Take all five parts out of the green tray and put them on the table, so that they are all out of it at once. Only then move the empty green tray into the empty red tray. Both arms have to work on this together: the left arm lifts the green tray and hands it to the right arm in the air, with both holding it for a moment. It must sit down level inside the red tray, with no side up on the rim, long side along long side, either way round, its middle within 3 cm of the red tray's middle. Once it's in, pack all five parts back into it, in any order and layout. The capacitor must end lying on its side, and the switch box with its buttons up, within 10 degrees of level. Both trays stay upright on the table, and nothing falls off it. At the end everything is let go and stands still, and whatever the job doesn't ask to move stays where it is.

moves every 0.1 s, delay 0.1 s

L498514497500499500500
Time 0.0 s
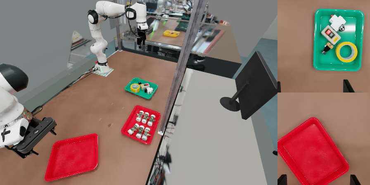C544 R400639305503600499465500406089e290575356 L509629540507600498457501410089e399575594

L495529493500497501500
L494536491500497501500
L492542489500496501492
L491544487500495500492
L491543487500495500492
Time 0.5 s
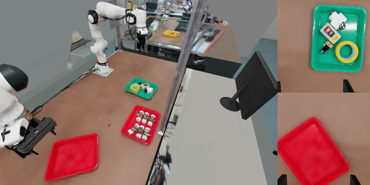C544 R400639305503600499465500406089e290575356 L508638538506600499458501409089e399575594

L490544487500495500500
L490544488500495500500
L491542489500495500500
L491543489500495500492
L492544488500495500492
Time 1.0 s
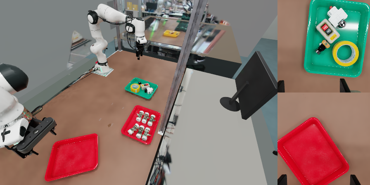C544 R400639305503600499465500406089e290575356 L505657534504600500464501407081e399576593

L492543488500495500492
L492544487500495500500
L492544487500495500500
L493543488500495500500
L493544488500495500492
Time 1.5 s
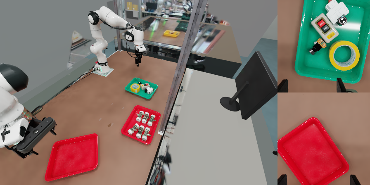C544 R400639305503600499465500406089e290575356 L502674530503600500469501405073e402576591

L493544488500495500492
L494543488500495500492
L493544488500495500495
L493544487500495500495
L494543488501496500500
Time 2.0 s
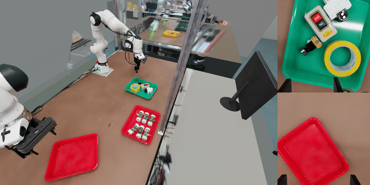C544 R400639305503600499465500406089e290575356 L499691526501600500475500403062e406578588

L494542488501496500500
L495539489501496500500
L497534490501496499500
L498529492501497499500
L499520495
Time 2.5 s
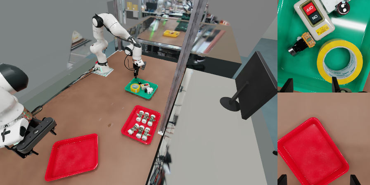C544 R400639305503600499465500406089e290575356 L496706522499600499479499402060e413581584

L500515496501498498494
L500512497501499498494
L500510497501499498494
L499510497
L499510497
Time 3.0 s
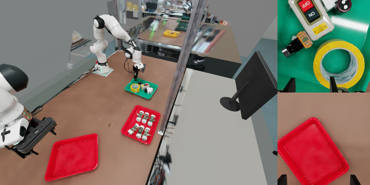C544 R400639305503600499465500406089e290575356 L495712520498600499481499402053e416583582

L500510497501499498500
L500510497
L500508497
L501505498
L501503499
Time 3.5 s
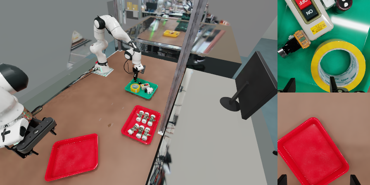C544 R400639305503600499465500406089e290575356 L495716519498600499482499402053e417584581

hold
hold
hold
hold
hold
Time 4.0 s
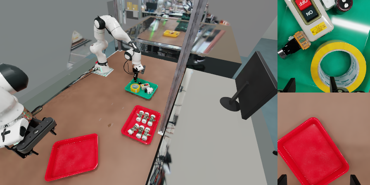C544 R400639305503600499465500406089e290575356 L495716519499600500482500402053e417584581

hold
hold
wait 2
L503510499
L506521498501499500500
L506531497
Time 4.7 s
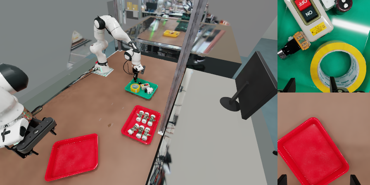C544 R400639305503600499465500406089e290575356 L495717519500600500482500402053e418585580

L506535497
L506529497
L506524498
L506518498
L506514499
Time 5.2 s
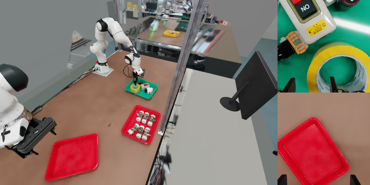C544 R400639305503600499465500406089e290575356 L495728519500600501483501402053e423588577

L506511499
L506510500
L505509500
L505510501
L504510501
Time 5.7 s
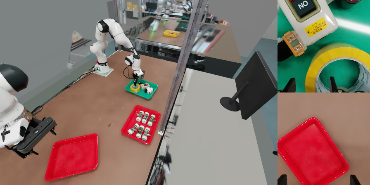C544 R400639305503600499465500406089e290575356 L495732519500600501483501402053e425590576

L503510501
L503507501
L504505501
L504502501
L504501501
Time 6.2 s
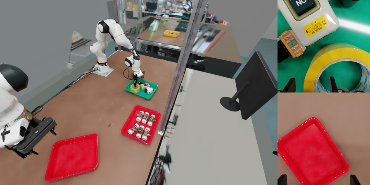C544 R400639305503600499465500406089e290575356 L494734519500600501483501402053e426591575

L504501501
L504501501
L504501501500500499460
L503500500500500499460
L502500499500500500460
L501501499500500500465
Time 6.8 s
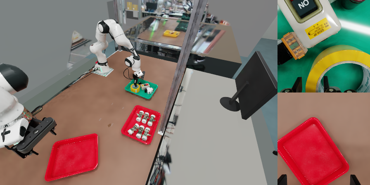C544 R400639305503600499465500406089e290575356 L495735519501600501483501401028e426591575

L500501500500500500479
L500501500500500500479
L500501500500500500479
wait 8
L500481500
L500461500
L496441498
L491422496
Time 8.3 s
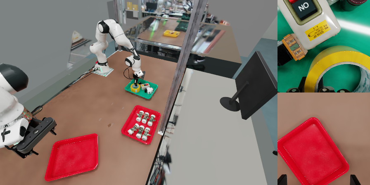C544 R400639305503600499465500406089e290575356 L496733519501600501483501401021e425591575

L475428490
L461441485
L452459483
L446477483
L445486484
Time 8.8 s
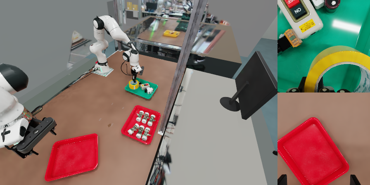C544 R400639305503600499465500406089e290575356 L490715513502600502482503402021e416584579

L446490485498499502490
L448489484
L449488482498499501490
L450486483497498501490
L450486482497498500490
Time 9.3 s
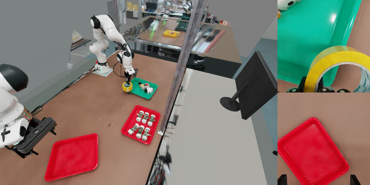C544 R400639305503600499465500406089e290575356 L473717505501600503482503402021e410582577

L450486483497499500490
L451487484
L451487484
L452487484
L453487485
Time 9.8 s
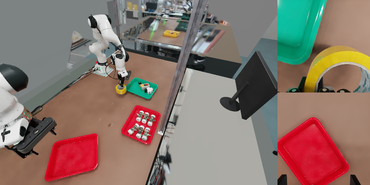C544 R400639305503600499465500406089e290575356 L459718496501600503482503402021e406582576

L453487485
L453487485
L455487485
L455488485
L455488485
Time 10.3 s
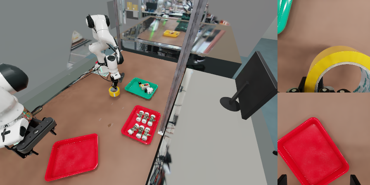C544 R400639305503600499465500406089e290575356 L440718487500600502482502402021e403581573

L457489485
L457491484
L458492483
L460493482
L460494480
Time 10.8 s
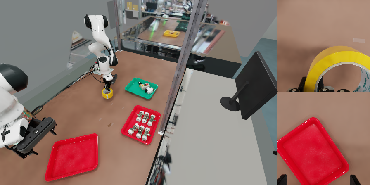C544 R400639305503600499465500406089e290575356 L425718480500600502483502402021e399581571

L460495478
L461496476
L461498474
L461500474
L462501475
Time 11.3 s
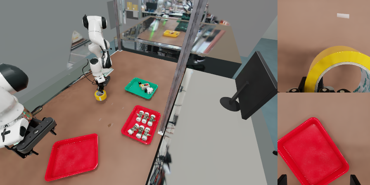C544 R400639305503600499465500406089e290575356 L408719472501600501483502402021e397583567

L471511480
L480518485
L489522489
L494521491
L498512492
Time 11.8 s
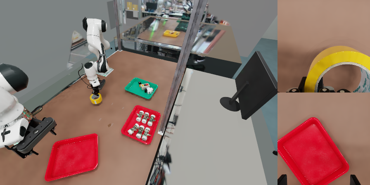C544 R400639305503600499465500406089e290575356 L398726467501600502482502402021e397587560

L500507493
L502503495
L502501496
L502501497
L501501497
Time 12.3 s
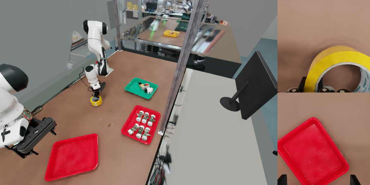C544 R400639305503600499465500406089e290575356 L397732467500600502483502402021e399590556

L501501497
L501501498
L501499498
L501496497
L501494498
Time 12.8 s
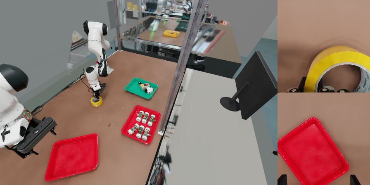C544 R400639305503600499465500406089e290575356 L397736467500600502483502402021e400591554

L501494498
L501494498
L501494498499500500527
L501494498499500500527
L501495498499500500527
L501495500500500500517
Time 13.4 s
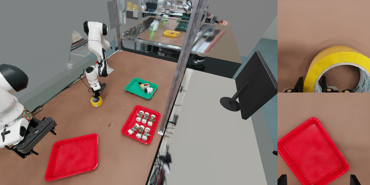C544 R400639305503600499465500406089e290575356 L397735466500600501483501402037e400591554

L501497502
L500497504
L500498504
L500498504
L500498504
L500498504
L500498504
L500499503
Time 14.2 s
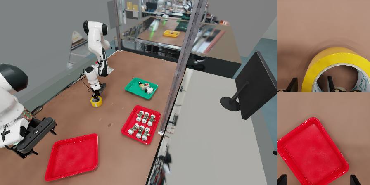C544 R400639305503600499465500406089e290575356 L397734466501600501483501402047e400591555

L499500503
L499500502
L499500502
hold
hold
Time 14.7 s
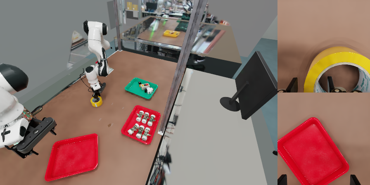C544 R400639305503600499465500406089e290575356 L397734466501600501483502402047e400591555

hold
hold
hold
L499480499
L499460499
L505441501500504500500
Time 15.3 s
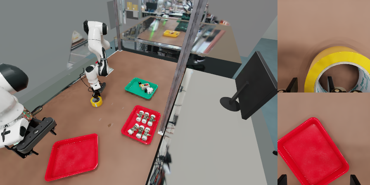C544 R400639305503600499465500406089e290575356 L397732466500600501483501401047e399590557

L511430503500508499500
L525443506499509499500
L535461509499509499500
L541480511500509500500
L543495513501508501500
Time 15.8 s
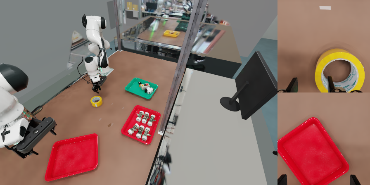C544 R400639305503600499465500406089e290575356 L403712467502600500475501403047e395582568

L544502512501508502500
L544503510500507501500
L545502509500507501505
L545501508500508501505
L545501508499508501505
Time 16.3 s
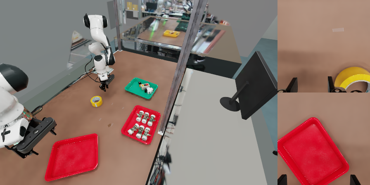C544 R400639305503600499465500406089e290575356 L420711473501600501466502406048e398581571

L545500507499508501500
L546500507499507501500
L546500505499507501500
L547500504499507501500
L548500502499508501500
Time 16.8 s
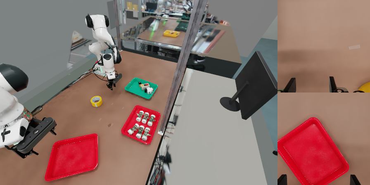C544 R400639305503600499465500406089e290575356 L439711480501600501456502410052e402581573

L548501501500508501500
L548503501500508501500
L549505501500508501500
L550507500500508502500
L552508500500508502505
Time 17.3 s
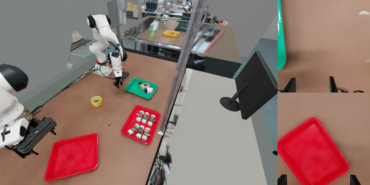C544 R400639305503600499465500406089e290575356 L456709485502600500447501415052e406582575

L553509500501508502505
L552509500501508501505
L553509500501508501500
L554509500501508501500
L555509501501508501500
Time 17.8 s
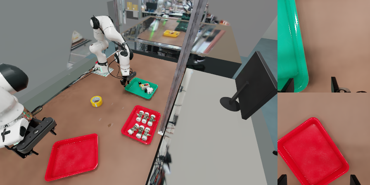C544 R400639305503600499465500406089e290575356 L473709489501600500439501420057e412584575

L556510502501508500500
L557510502501509500500
L557511503501509500500
L558511504502509500500
L559511504502509500500
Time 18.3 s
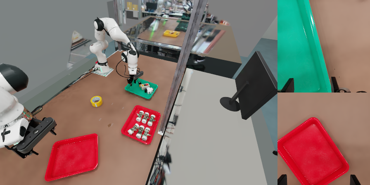C544 R400639305503600499465500406089e290575356 L488708493500600499433499426057e419587574

L559511504502508499500
L559512504502508499505
L558513505502508499505
L554513505503508499505
L546513503503506499500
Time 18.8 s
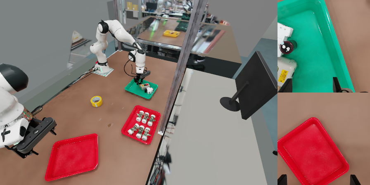C544 R400639305503600499465500406089e290575356 L507708497500600498426499433062e428593574

L539517501503506499500
L533519500503506499500
L529521500503506499500
L527521500503505499500
L525519501503505498500
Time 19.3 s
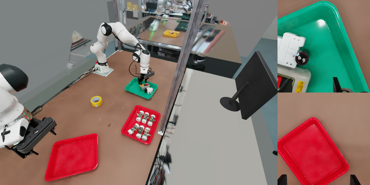C544 R400639305503600499465500406089e290575356 L516710498499600498422498437063e433598573

L523518501503504498500
L522517501502504498500
L521517501502504499500
L522517501502504499500
L520516500503503498500
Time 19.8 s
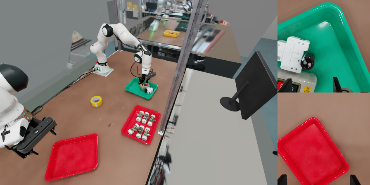C544 R400639305503600499465500406089e290575356 L519712499499600498420498440063e436600573

L517515500503502498500
L514514499503502498500
L513512499503502499500
L512512499503502499500
L512512499503502499500
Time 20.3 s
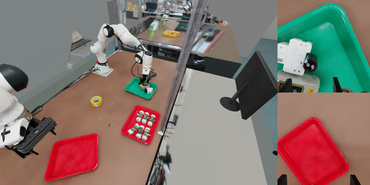C544 R400639305503600499465500406089e290575356 L521713499500600498419498441063e437601572

L511511498
L508508498
L505504498
L502499498
L500496500
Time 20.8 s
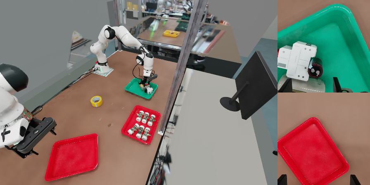C544 R400639305503600499465500406089e290575356 L524717499500600500418500443063e440605571

L499496501
L498497502
L498498503
L498498503
L497498503
L497498502
L497498502
L497498502
L498508501
L499518500
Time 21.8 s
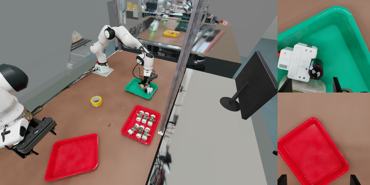C544 R400639305503600499465500406089e290575356 L525717499500600500418501443063e440606570

L500526500
L503530498
L505529495
L505527494
L505525493
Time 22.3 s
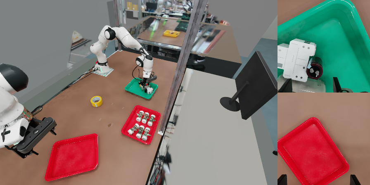C544 R400639305503600499465500406089e290575356 L523722501499600502418500443063e440606570

L505522494
L505518494
L505516495
L504516495
L504517495
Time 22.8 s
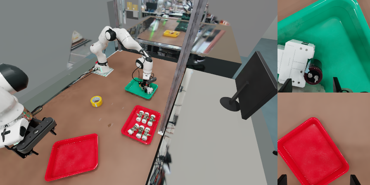C544 R400639305503600499465500406089e290575356 L523727501499600502418500443063e441609569

L503518496
L504516495
L504513495
L505511494
L505509494
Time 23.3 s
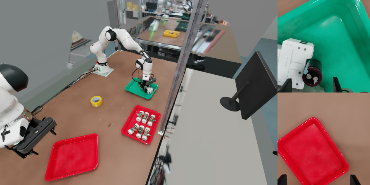C544 R400639305503600499465500406089e290575356 L523730501499600502418500443063e442609569

L505509494
L505509494
L504508495
L504506496499498499460
L503503497499498500460
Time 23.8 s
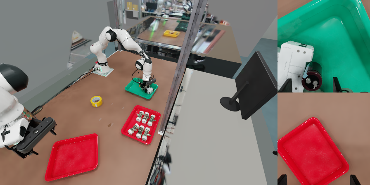C544 R400639305503600499465500406089e290575356 L523732500500600501417500444062e442610569

L503500498500499500460
L503498498500499500460
L501498499500499500470
L501499499500500500470
L500499500500500500470
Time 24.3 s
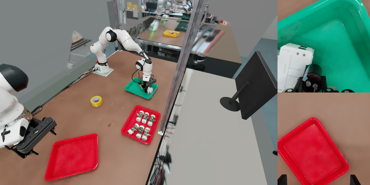C544 R400639305503600499465500406089e290575356 L524732500501600500418501442030e443611569

hold
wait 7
L500480500
L500460500
L493442495
L486430491
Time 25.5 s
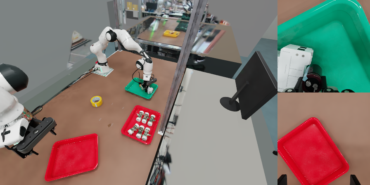C544 R400639305503600499465500406089e290575356 L525730499501600500418501442030e442611569

L473442483
L463460477
L456479474
L452494472
L451500473500500503490
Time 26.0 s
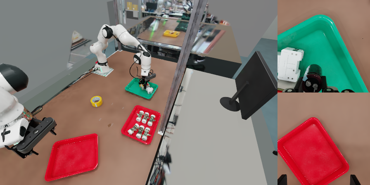C544 R400639305503600499465500406089e290575356 L519710490503600501418503443030e436603568

L453500475
L454498476
L454496476
L455495477
L454495477
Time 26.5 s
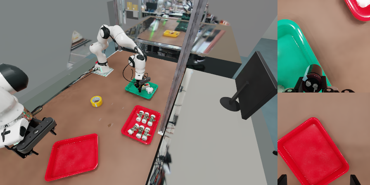C544 R400639305503600499465500406089e290575356 L505711477502600501418502443030e432602564

L454495477
L455495478
L455495478
L456495478
L458495478
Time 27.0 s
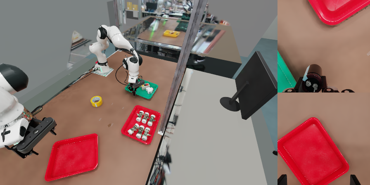C544 R400639305503600499465500406089e290575356 L492711466501600500418501443030e428602560

L459495477
L460495476
L462495475
L462496473
L462498471
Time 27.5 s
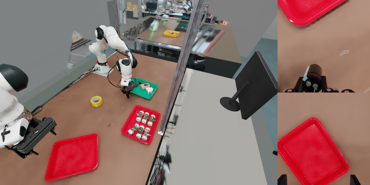C544 R400639305503600499465500406089e290575356 L476709455501600500418501443030e423603555

L464500470
L464502469
L464503467
L465503467
L465508467
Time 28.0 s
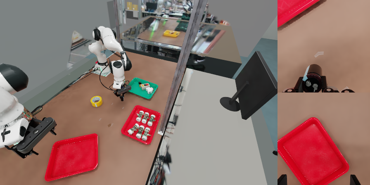C544 R400639305503600499465500406089e290575356 L462708444501600501418502443030e419605549

L465514467
L467517469
L474529475
L482536481
L488539486
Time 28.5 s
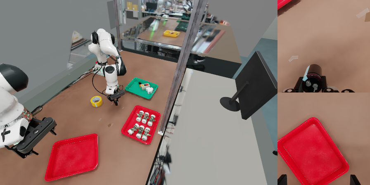C544 R400639305503600499465500406089e290575356 L451712434502600501418502443030e416610543

L494533489
L497528492
L499522494
L499518495
L499515496
